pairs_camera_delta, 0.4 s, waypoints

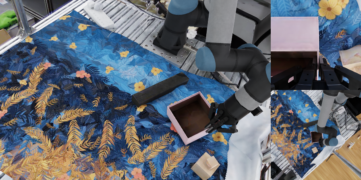R 267 137 804, -50 65 58, 42 76 -49, 3. Camera 776, 13 -60 -79

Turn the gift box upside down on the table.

position x=-4 y=-10 z=-20 rotation rx=+7.8 ry=+14.7 rz=-9.4 grip=-3
